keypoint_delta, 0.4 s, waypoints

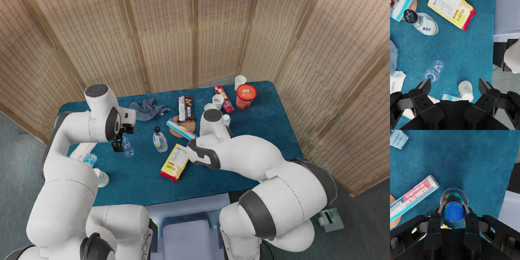R 69 1045 481, 0 100 0, 32 0 -95, 32. L -304 883 458, -2 100 -1, 6 -1 -100, 85. Camera 1190, 0 87 50, 100 -1 0

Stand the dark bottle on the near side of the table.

R516451501511501469491500529
